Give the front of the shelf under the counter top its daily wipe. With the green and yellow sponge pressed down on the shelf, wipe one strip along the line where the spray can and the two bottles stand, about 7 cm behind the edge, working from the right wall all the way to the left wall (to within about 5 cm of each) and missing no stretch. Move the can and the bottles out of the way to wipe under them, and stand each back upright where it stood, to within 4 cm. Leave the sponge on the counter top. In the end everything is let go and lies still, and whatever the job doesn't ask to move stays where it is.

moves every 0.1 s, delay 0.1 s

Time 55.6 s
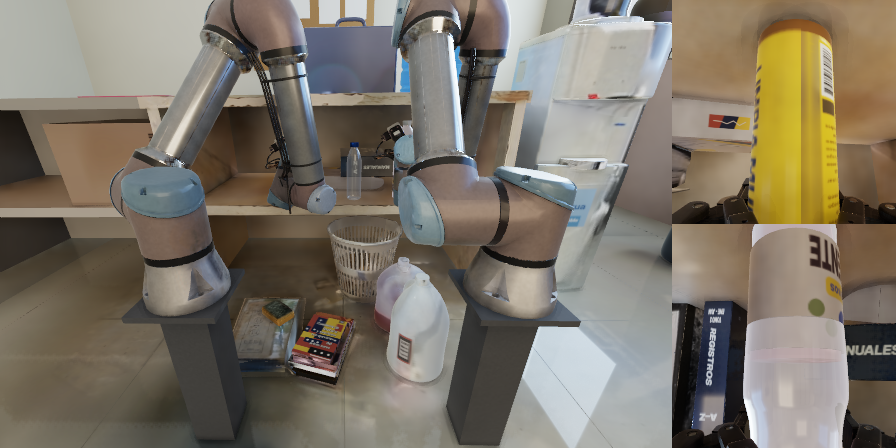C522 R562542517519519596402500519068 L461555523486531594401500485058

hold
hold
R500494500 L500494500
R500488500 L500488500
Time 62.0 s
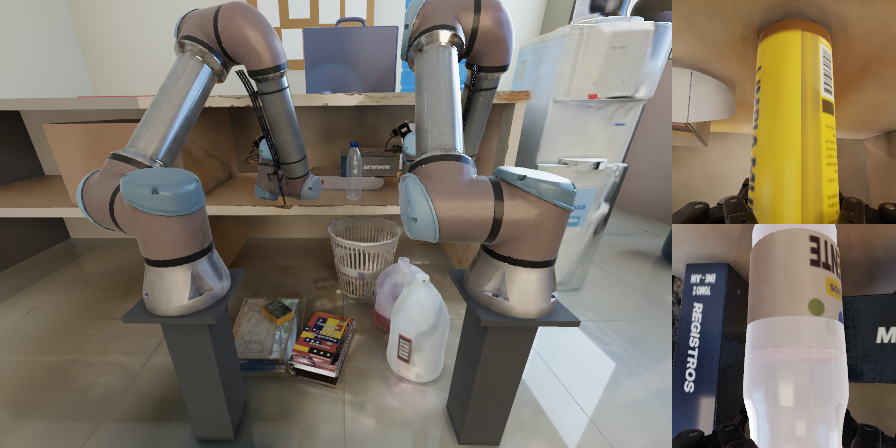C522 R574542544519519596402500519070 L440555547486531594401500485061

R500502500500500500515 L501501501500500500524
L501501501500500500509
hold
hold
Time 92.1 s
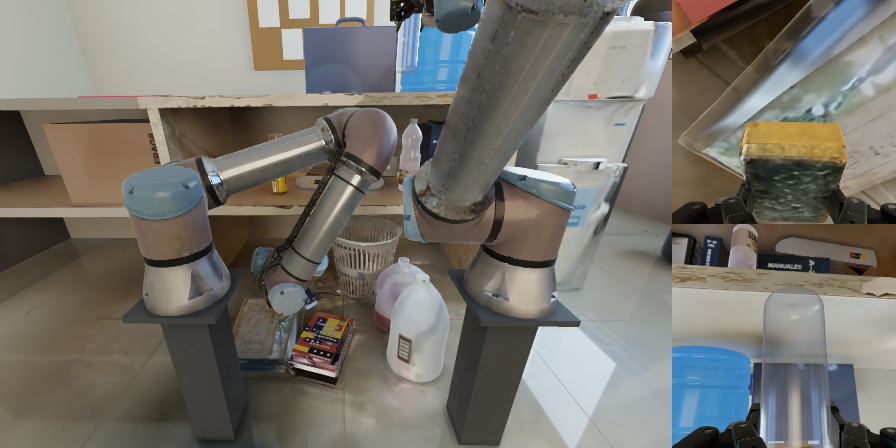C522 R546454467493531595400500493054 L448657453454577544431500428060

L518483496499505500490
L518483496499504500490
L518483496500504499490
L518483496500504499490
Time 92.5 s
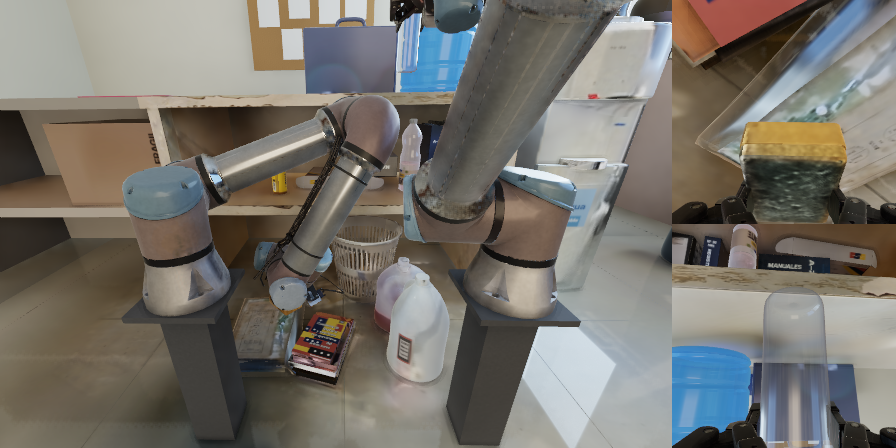C522 R546454467493531595400500493054 L452653452456577546428500431060

L518483496500504499490
L518483496499505499490
L518483496499505500490
L517483496499505500490
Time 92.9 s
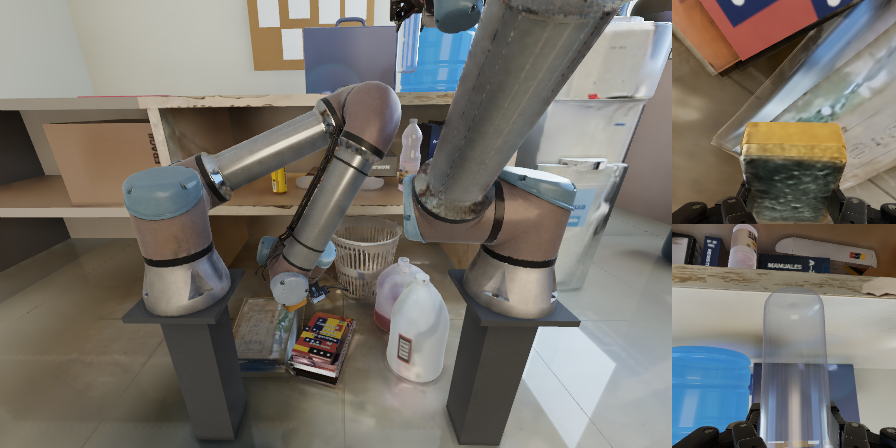C522 R546454467493531595400500493054 L457649452458578547425500433060

L517483496499505500490
L517483496499504500490
L518482497499504500490
L518482497499504499490
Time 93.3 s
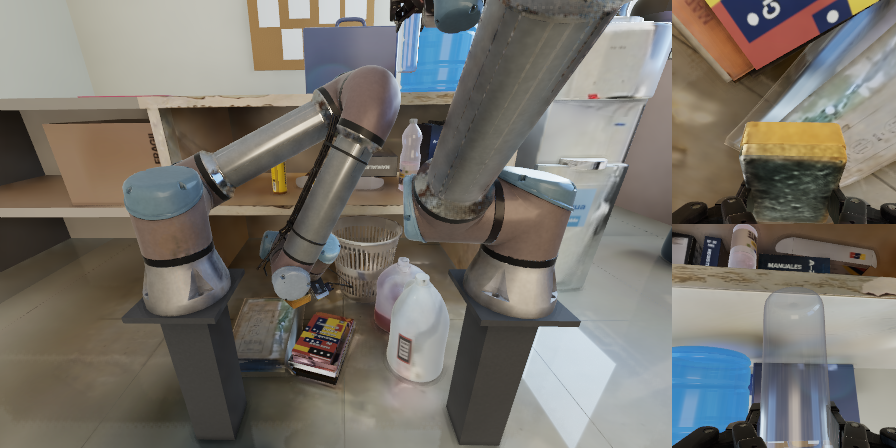C522 R546454467493531595400500493054 L461645451460578548423500436060

L518482496500504499490
L518483496500505499490
L518483496500505500490
L518483496499505500490
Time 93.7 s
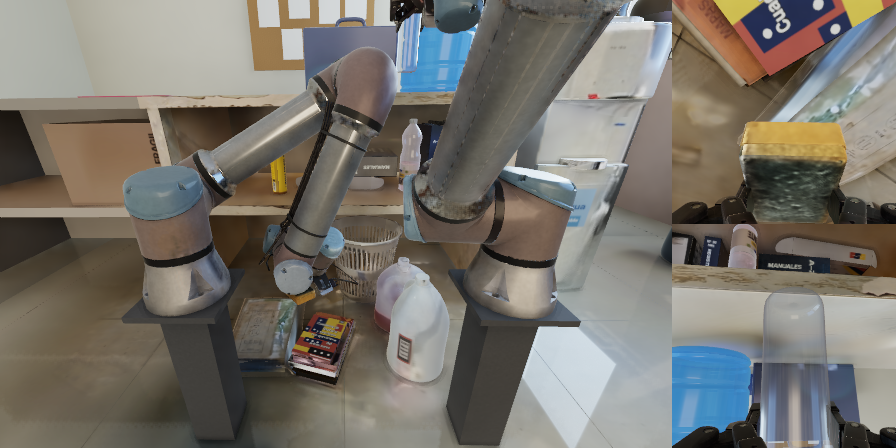C522 R546454467493531595400500493054 L466640450462578549421500439060

L518483497499505500490
L518483497499504500490
L518483496499504500490
L518483496499504500490
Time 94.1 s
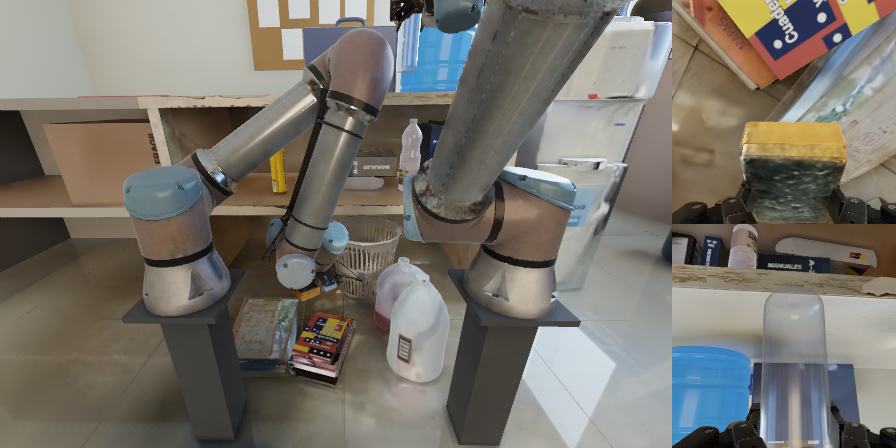C522 R546454467493531595400500493054 L470637449464579550419500442060

L518483496499504499490
L518482496499505499490
L518482496500505499490
L517483496500505500490
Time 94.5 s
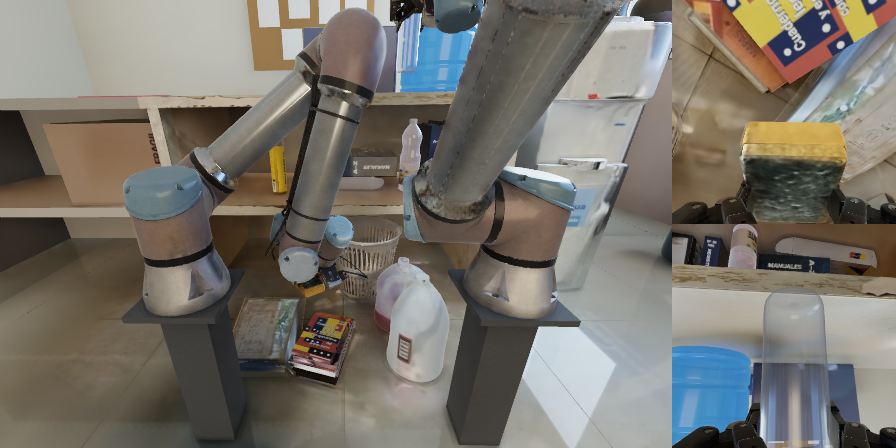C522 R546454467493531595400500493054 L474632448466579551416500445060

L517483496500505500490
L517483496499504500490
L518483496499504500490
L518483496499504500490
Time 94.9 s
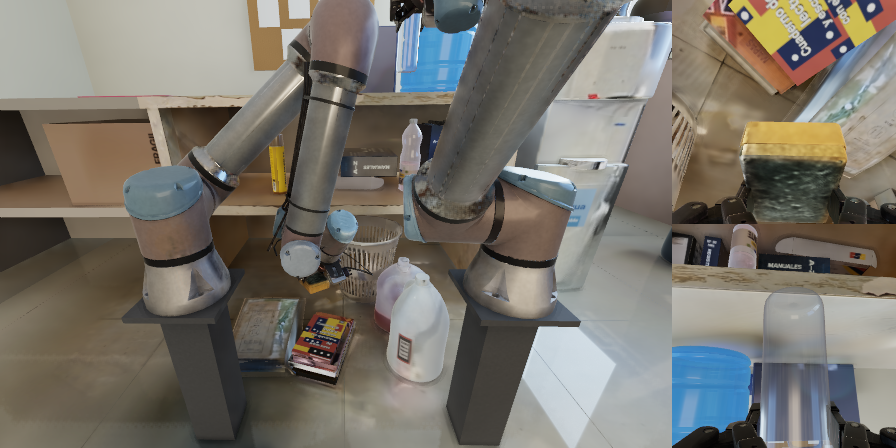C522 R546454467493531595400500493054 L478628447468579552414500448060

L518483496499505500490
L519483497499505499490
L519483497499505499490
L519483497499504499490
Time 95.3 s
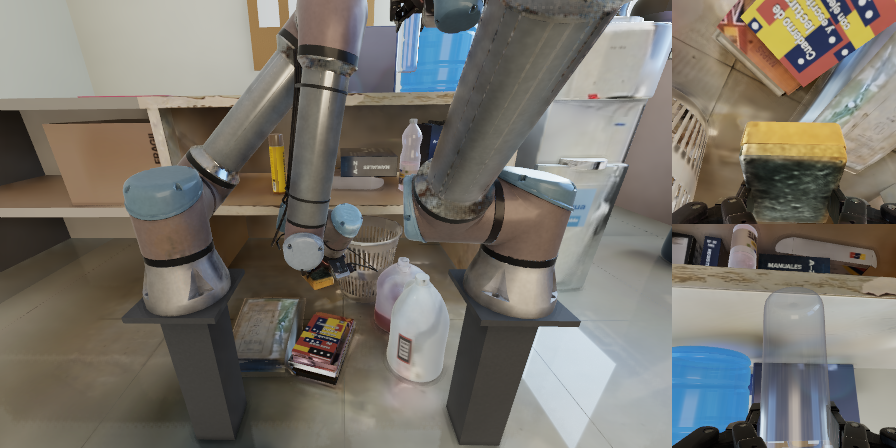C522 R546454467493531595400500493054 L482624447470580553413500451060

L519483497500505499490
L519483497500505500490
L520483497500505500490
L520483497500505500490
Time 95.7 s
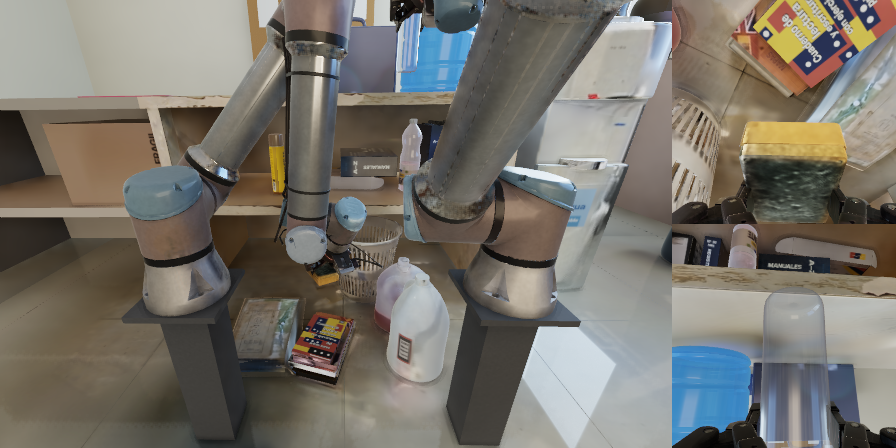C522 R546454467493531595400500493054 L486620446473580553411500454060

L520483497499505500490
L520483498499505499490
L520482498499505499490
L519483498499505499490
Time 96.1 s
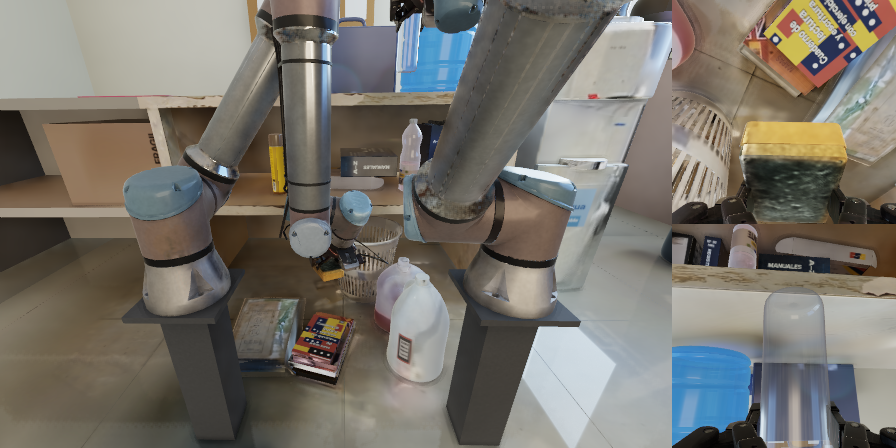C522 R546454467493531595400500493054 L491616445475580554409500458060

L520483499499506500490
L520484500500507500490
L521484501500507500490
L521484501500508500490
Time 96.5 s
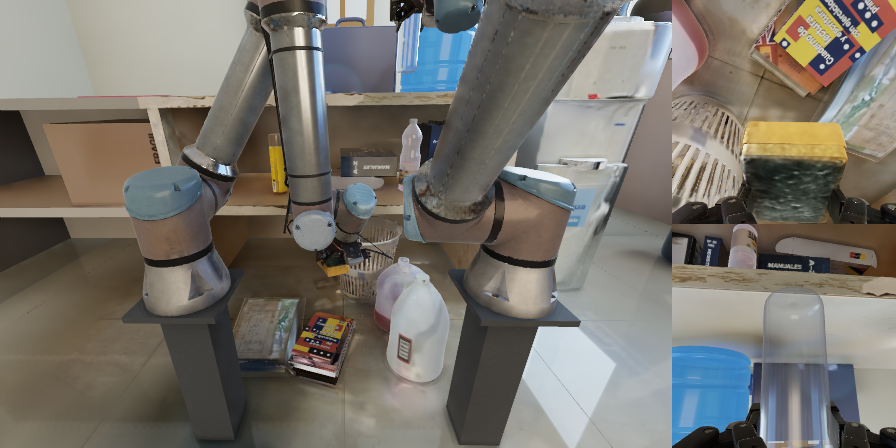C522 R546454467493531595400500493054 L495612445477581555408500462060

L521484502500508500490
L521484502500508500490
L521484502500508500490
L521484502500507499490
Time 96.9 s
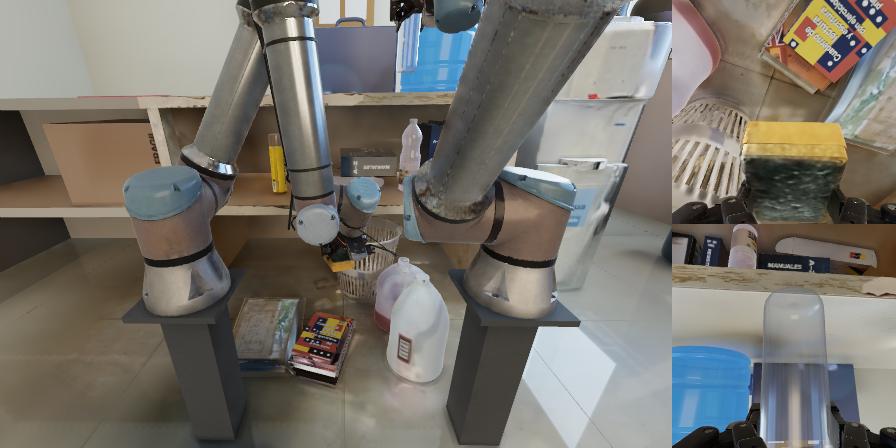C522 R546454467493531595400500493054 L499609445481581556405500468060

L521484503500508499490
L521485504500508499490
L521485505500509500490
L522485506500509500490
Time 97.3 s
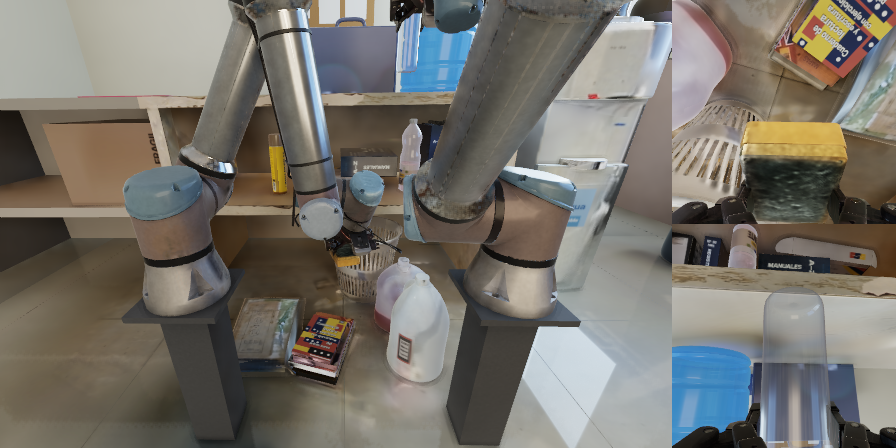C522 R546454467493531595400500493054 L505605446485581557403500475060

L522485507500510500490
L522486508500510500490
L521486507500510500490
L521486508500510500490
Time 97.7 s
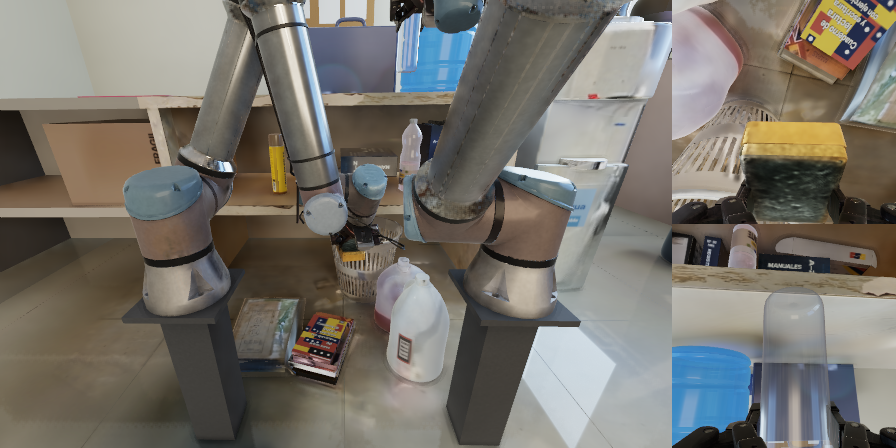C522 R546454467493531595400500493054 L510601448489581558402499483060

L521487509500510499490
L521487510500510499490
L521487510500511499490
L522487511500511500490
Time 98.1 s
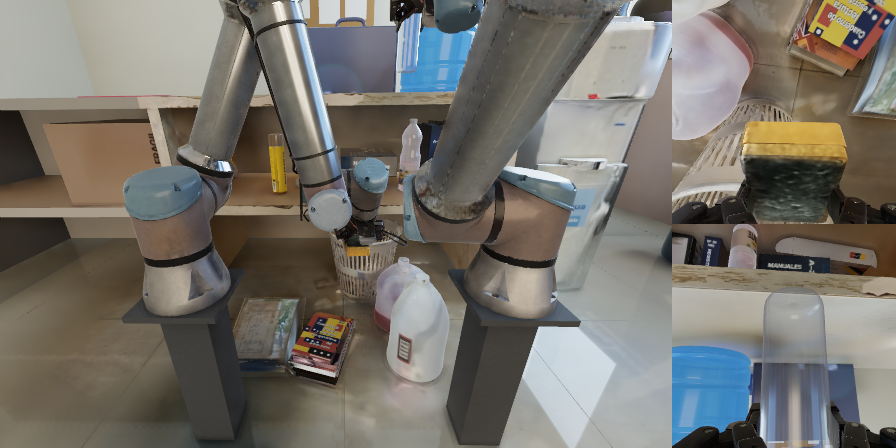C522 R546454467493531595400500493054 L514598450494581559400500491060

L521487510500511500490
L521487510501511500490
L521488511501511500490
L521488511501511499490
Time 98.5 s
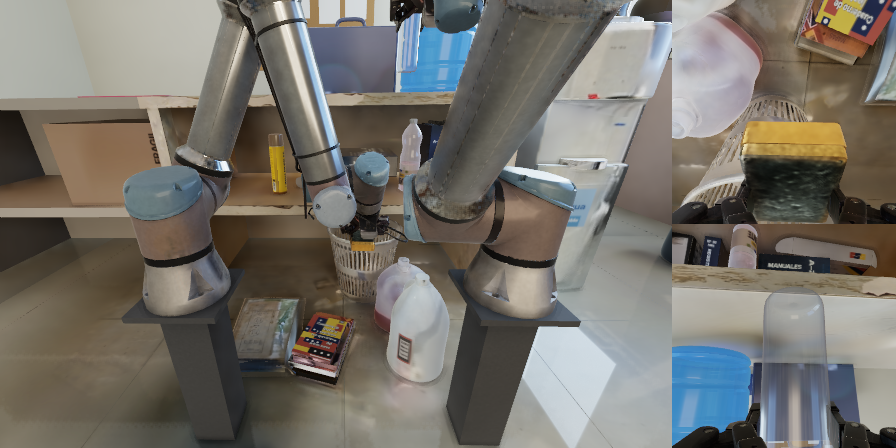C522 R546454467493531595400500493054 L518596452499581559400499499060

L522488511501511499490
L521488511500512499490
L521489511500512500490
L521489511500512500490
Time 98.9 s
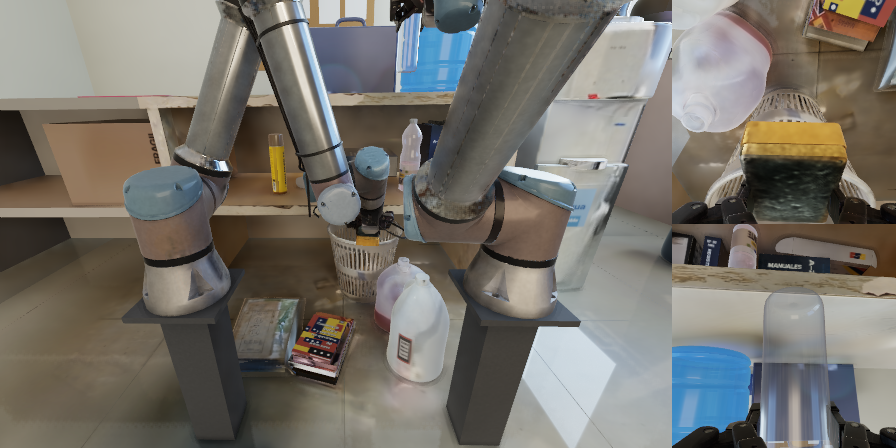C522 R546454467493531595400500493054 L524592455506580560400500509060

L521489511500511500490
L521489511500511500490
L521489511501511500490
L521489511501512500490
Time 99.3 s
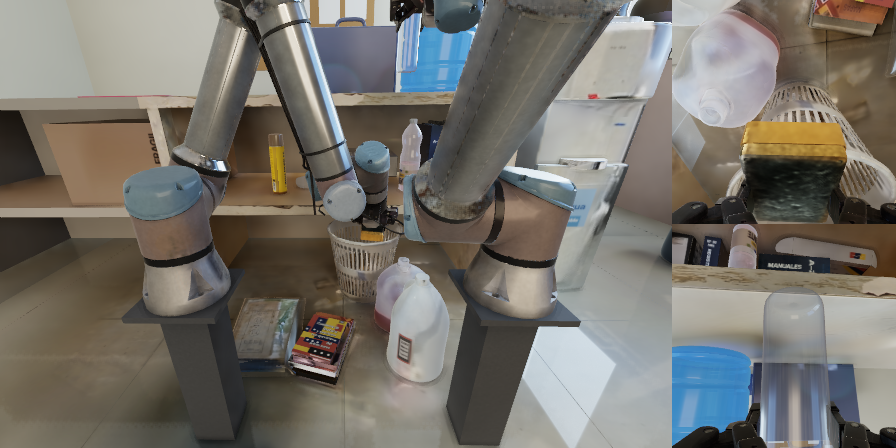C522 R546454467493531595400500493054 L528590457511580559402500518060

L520489511501512500490
L520489511500512500490
L520489511500511500490
L521489511500511500490
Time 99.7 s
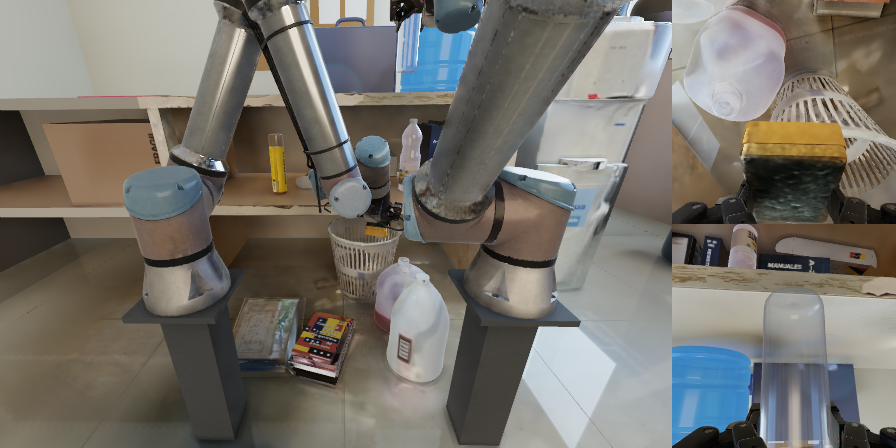C522 R546454467493531595400500493054 L533587460517580558404500528060

L521489511500511499490
L521489512501511499490
L520489511501511499490
L521489511501511500490
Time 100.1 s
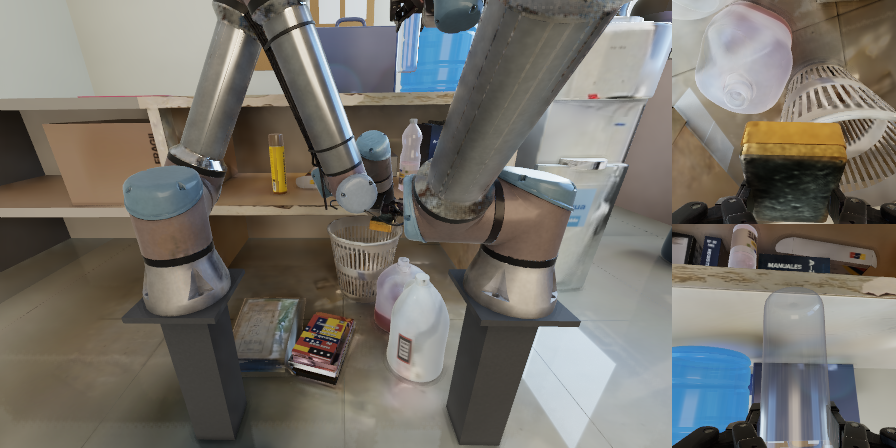C522 R546454467493531595400500493054 L538584462522580556407500537060

L521490511500511500490
L521490511500510500490
L521490512500510500490
L521490512500510499490
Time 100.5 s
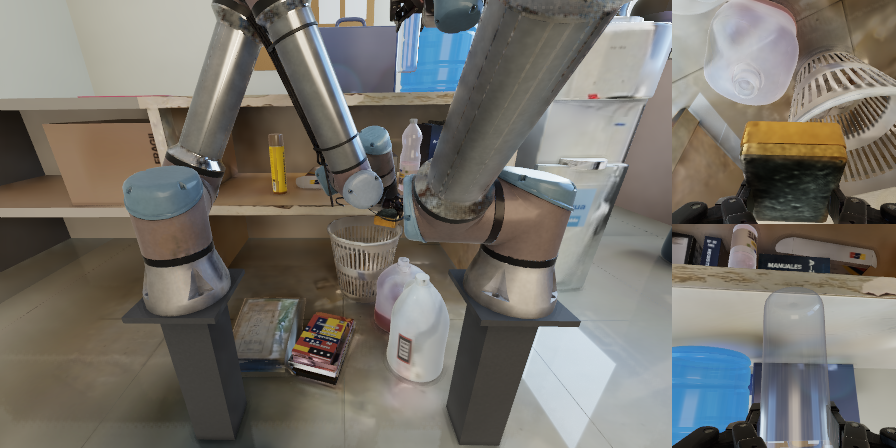C522 R546454467493531595400500493054 L543582465527579554411500545060

L522491512501510499490
L521491511501510499490
L522492511501509500490
L522492511500508500490
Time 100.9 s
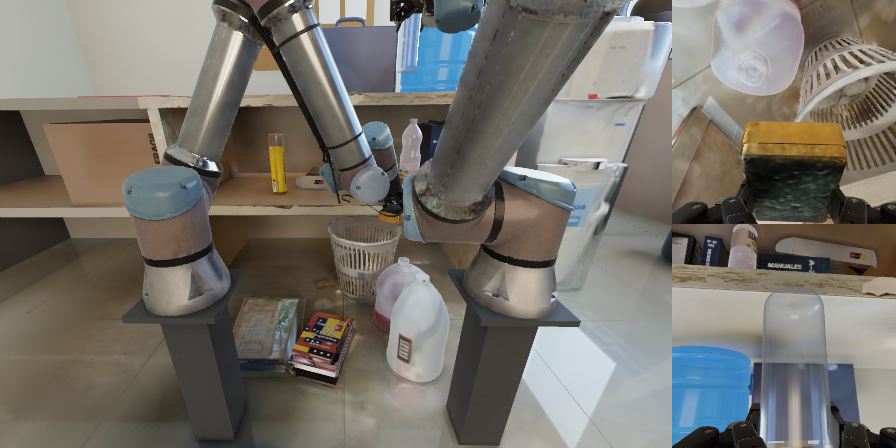C522 R546454467493531595400500493054 L548579468532579552415500552060

L522493511500507500490
L522493511500507500490
L522494511500507500490
L522494512500506500490
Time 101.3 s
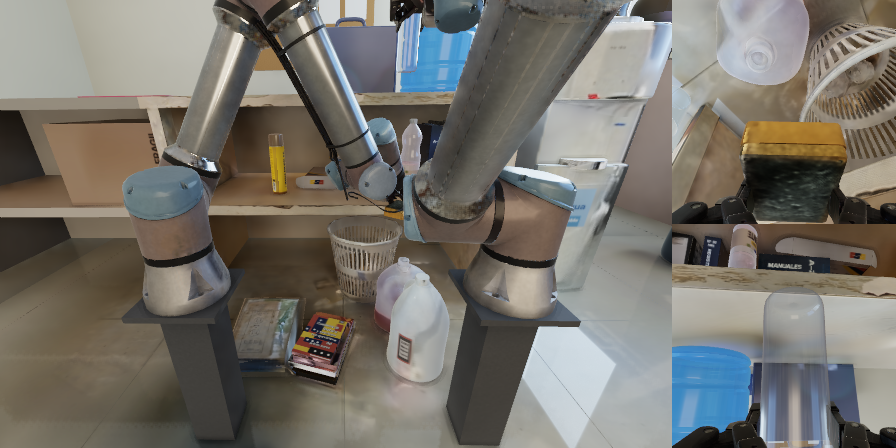C522 R546454467493531595400500493054 L553577470535579550418500558060

L522494512500506500490
L522494511501506500490
L522494511501506500490
L522495511501505499490
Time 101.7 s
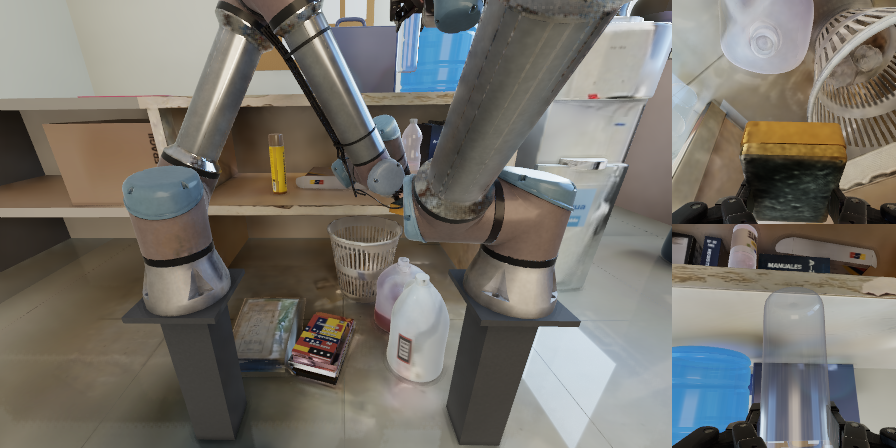C522 R546454467493531595400500493054 L557576473538579549421500561060

L522496511500504499490
L522497511500503499490
L523497512500503500490
L523497512500503500490
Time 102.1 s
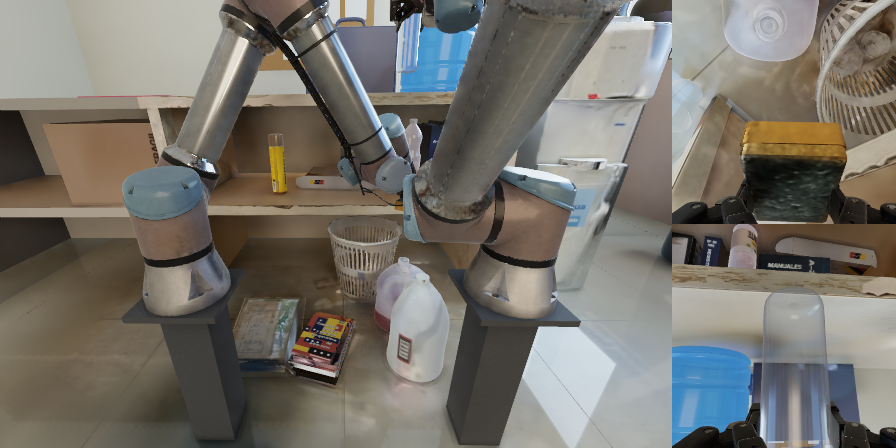C522 R546454467493531595400500493054 L563575475540578548423500564060

L523497512500503500490
L522497511500503500490
L522498511
L522498511
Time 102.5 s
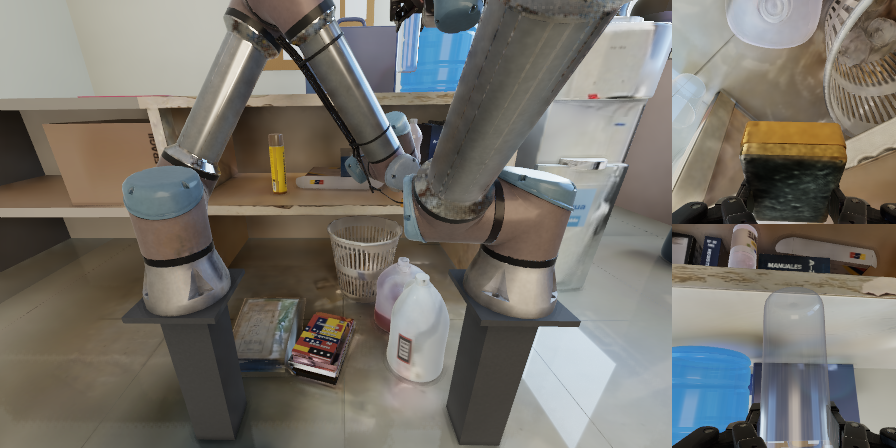C522 R546454467493531595400500493054 L569574478541578547425500566060

L523499511
L523499511
L523499511
L523500511501501500490
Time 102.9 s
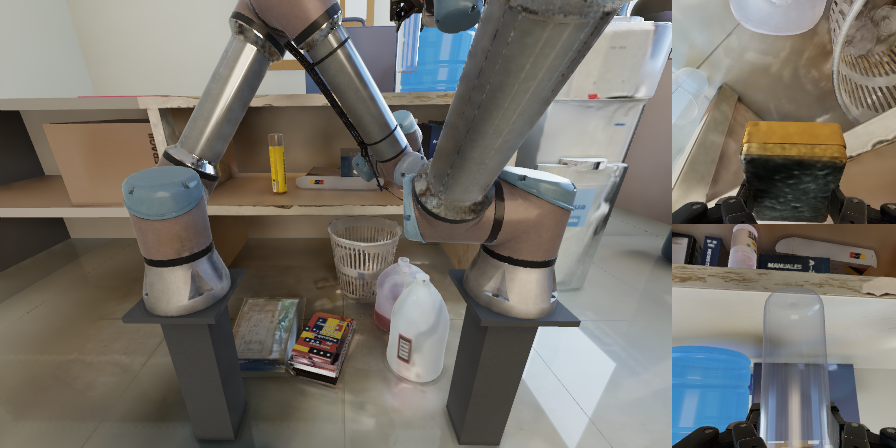C522 R546454467493531595400500493054 L574573481542578546426500567060

L523500511
L522500511
L522500511
L522499512
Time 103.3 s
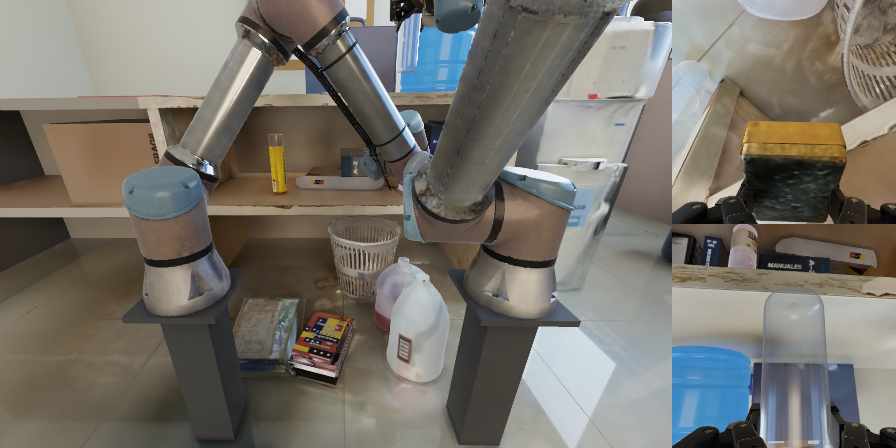C522 R546454467493531595400500493054 L579573483542578546426500567060

L523499512
L523499512
L523500511
L523500511500501499490
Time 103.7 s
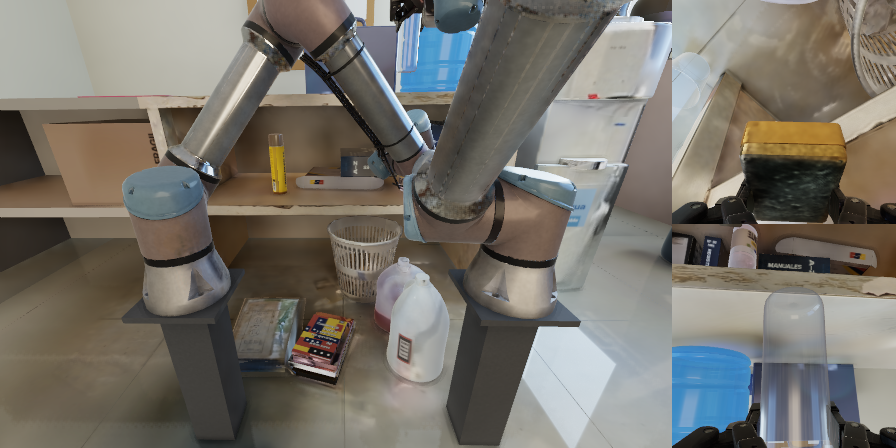C522 R546454467493531595400500493054 L585573486542578547426500567060

L523500511
L523500511
L522500511
L522500511
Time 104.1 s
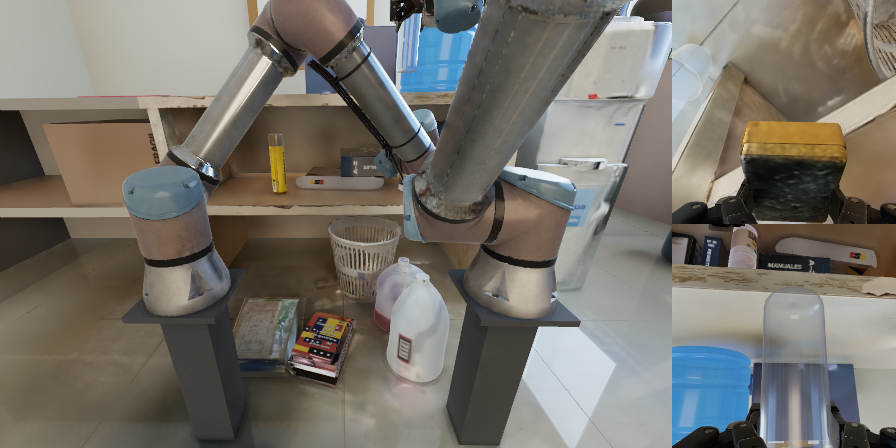C522 R546454467493531595400500493054 L590572489543577546427500568060

L522500512
L523500512
L523500512
L523500512
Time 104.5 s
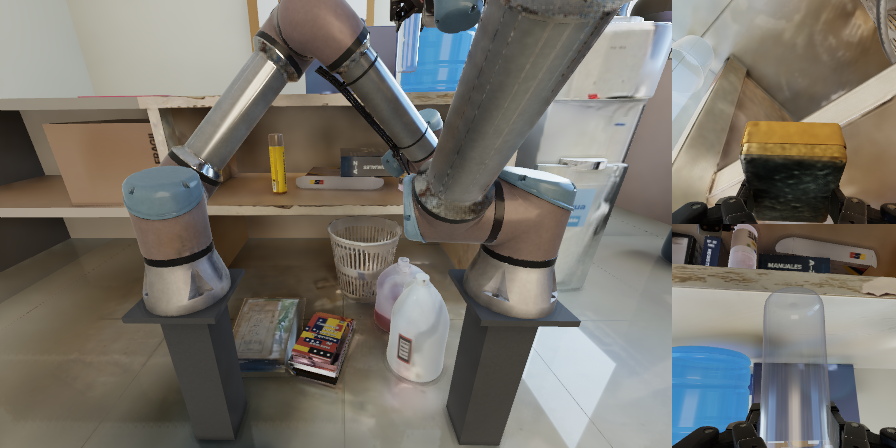C522 R546454467493531595400500493054 L595572491543577546427500568060

L523500511
L522500511
L522501512501501500490
L521502513
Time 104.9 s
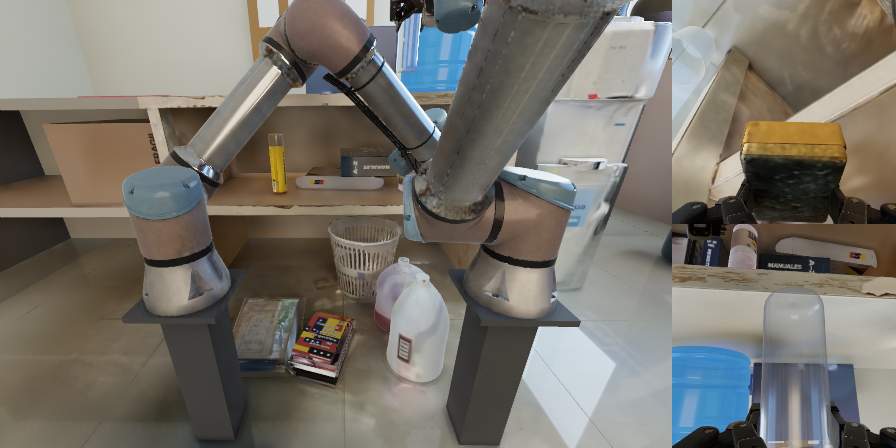C522 R546454467493531595400500493054 L600572494543577546427500568059

L521503514
L521503514
L521503515
L520503515
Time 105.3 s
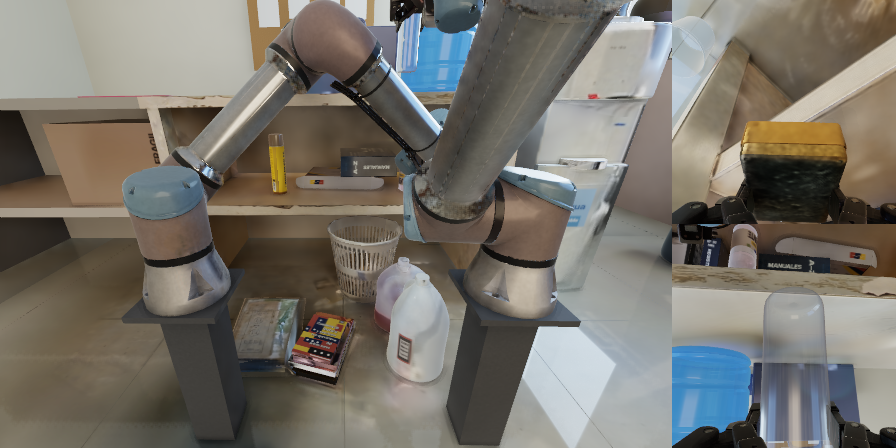C522 R546454467493531595400500493054 L606572497544577547427500568059

L520504514
L519505515
L518506516
L518506517
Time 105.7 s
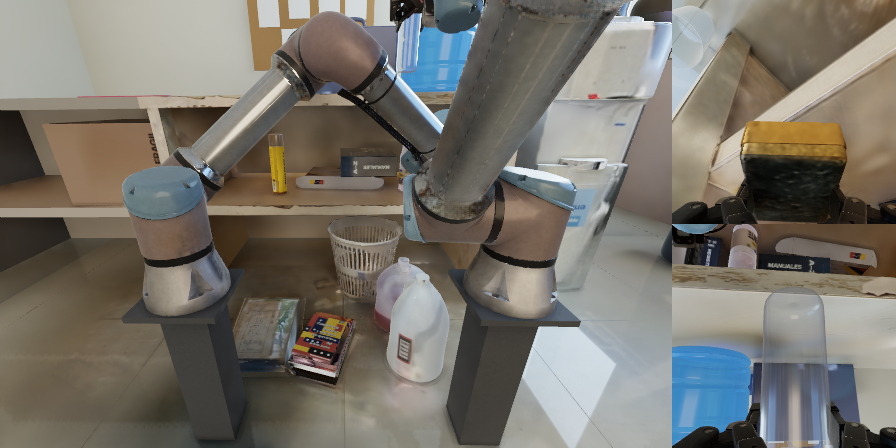C522 R546454467493531595400500493054 L610572500544577547427500569059

L517507517
L516507516
L515506515
L513506514
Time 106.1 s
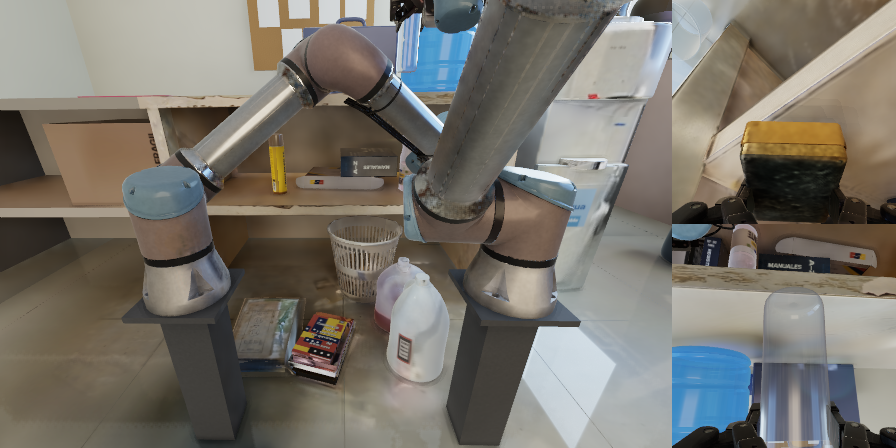C522 R546454467493531595400500493054 L614574504544577547427500569059

L512506513
L511505511
L510505510
L509505509
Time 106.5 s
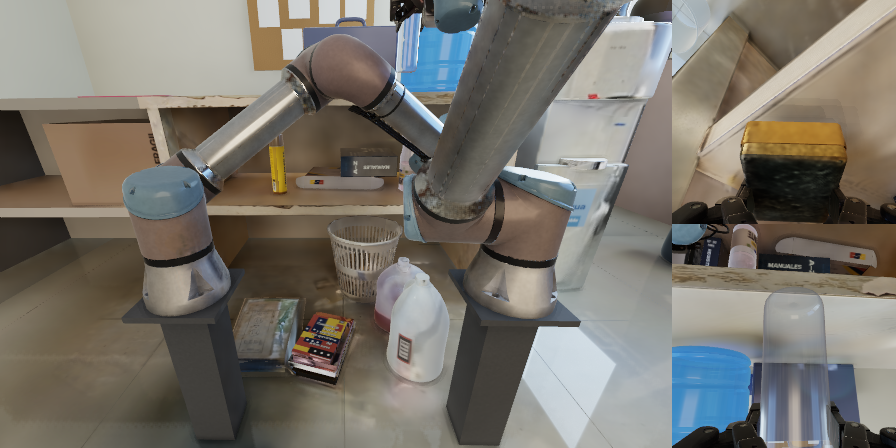C522 R546454467493531595400500493054 L617575507544577547427500569059

L508505508
L507505507
L506505507
L505505506
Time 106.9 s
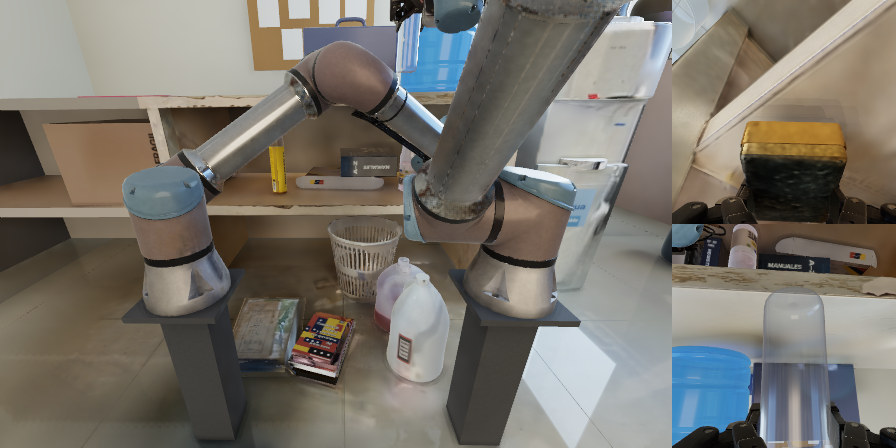C522 R546454467493531595400500493054 L619576509544577547427500569059

L505505506
L504505505
L503504504
L502505503
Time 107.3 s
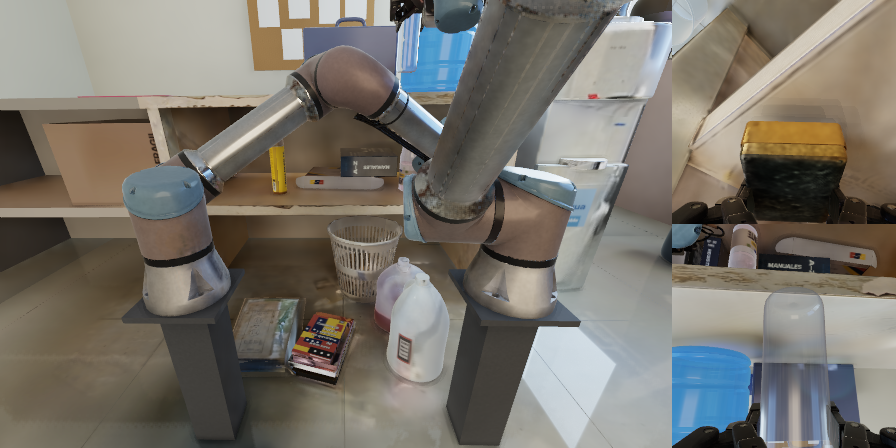C522 R546454467493531595400500493054 L621576511544577547427500569059

L501505502
L501506501
L501506501
L501506500
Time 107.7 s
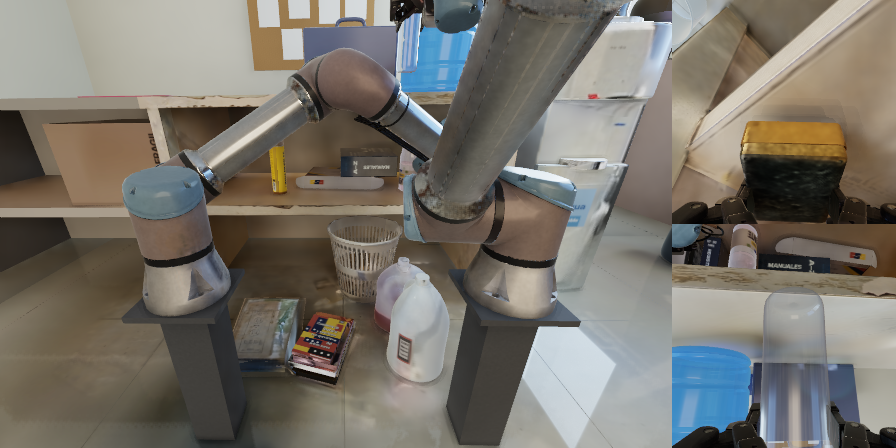C522 R546454467493531595400500493054 L621577511544577547427500569059

L501505500
L501505500
L501505500
L501505500
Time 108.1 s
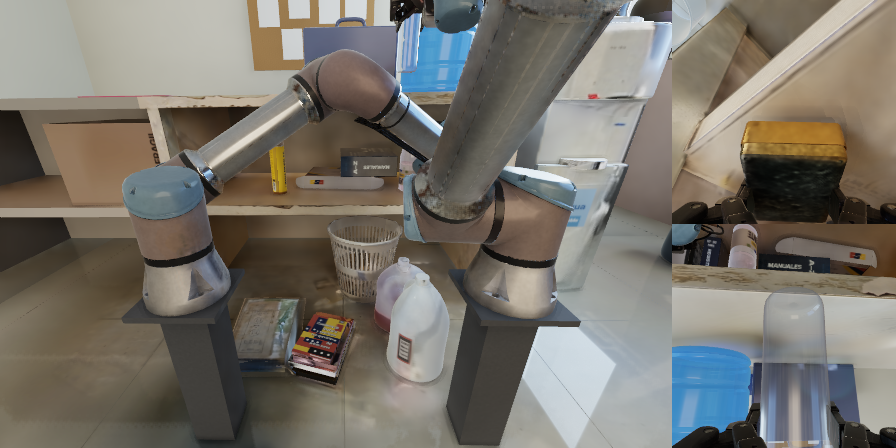C522 R546454467493531595400500493054 L621578511544577547427500569059

L500505500
L500505500
L500505500
L500505500
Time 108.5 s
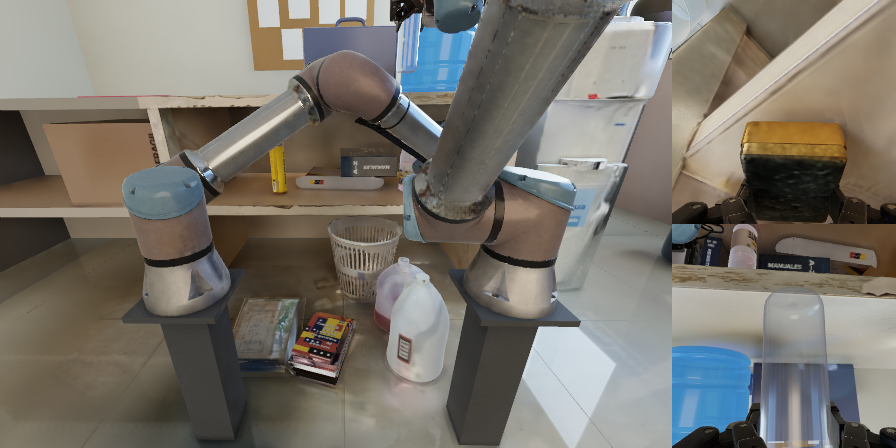C522 R546454467493531595400500493054 L621579511544577547427500569059

L500505500
L500504500
L500504500
L500503500
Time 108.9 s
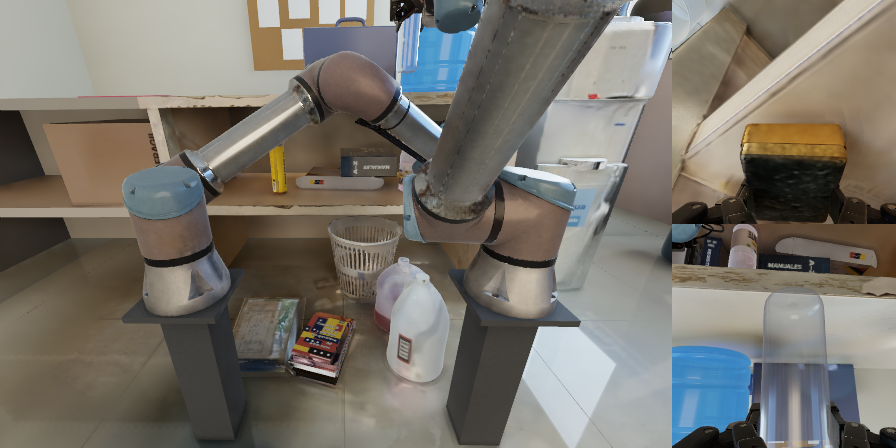C522 R546454467493531595400500493054 L621580511544577547427500569060

L500502500
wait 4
L500502500
L500503500
L494503500500499500490
L487503500500498500490
L481503500500497500490
L476503501500496501490
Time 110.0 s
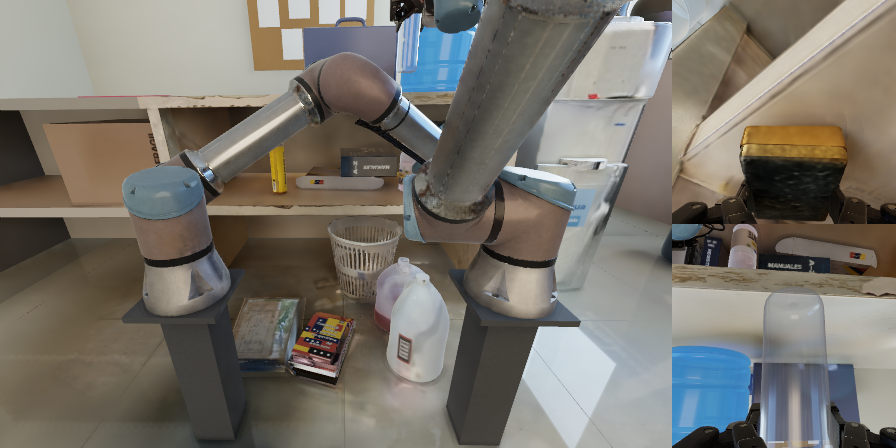C522 R546454467493531595400500493054 L621580511544576547427500569060

L473503501500495501490
L472503502500495501490
L471503502500495501490
L472503502499495501490
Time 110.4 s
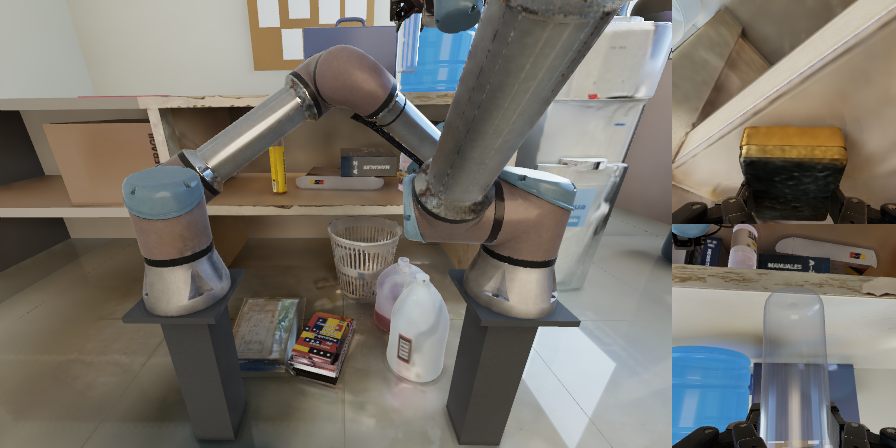C522 R546454467493531595400500493054 L615580511543576549425500566060

L472503502499495501490
L472503502499495501490
L472503502500495501490
L471503502500495501490
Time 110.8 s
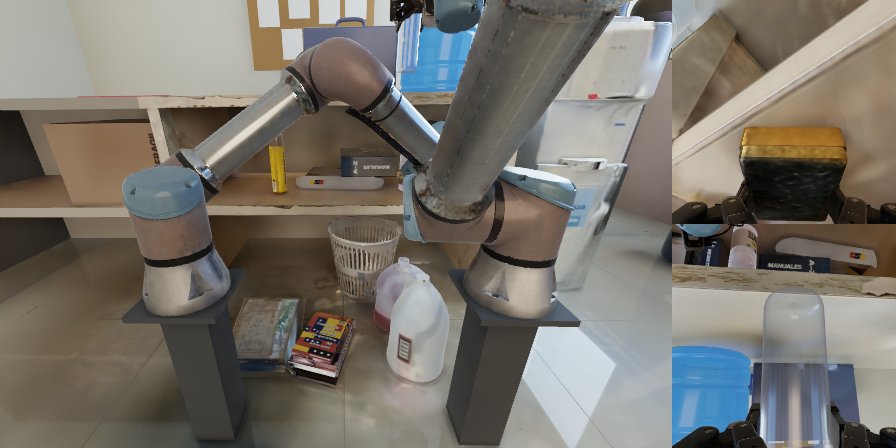C522 R546454467493531595400500493054 L610580511541576550423500563060

L471503502500495501490
L471503501500495501490
L471503501500495501490
L471503501500495501490
